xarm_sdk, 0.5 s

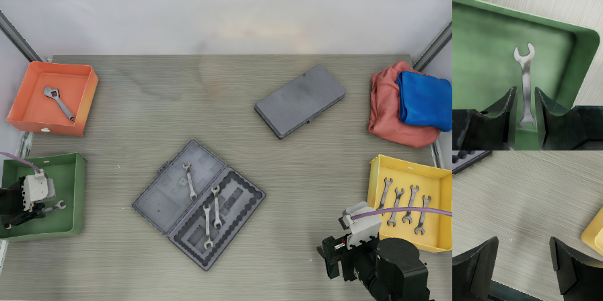R 213 -236 136, 68 29 -67, 38 -92 0, 61. L 292 442 64, 15 -49 -86, -94 -33 3, 21. Camera 135 -7 863, 37 1 -93, 1 -100 0
right.set_servo_cartesian([213.4, -235.8, 136.2, -179.9, -47.7, 22.5])
right.set_gripper_position(561)
left.set_servo_cartesian([292.4, 442.5, 63.6, 178.2, -30.6, -69.6])
left.set_gripper_position(189)

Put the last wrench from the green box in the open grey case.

right.set_servo_cartesian([213.4, -235.6, 136.1, -179.8, -47.8, 22.5])
right.set_gripper_position(568)
left.set_servo_cartesian([284.9, 340.3, 118.6, 176.4, -32.2, -34.8])
left.set_gripper_position(45)
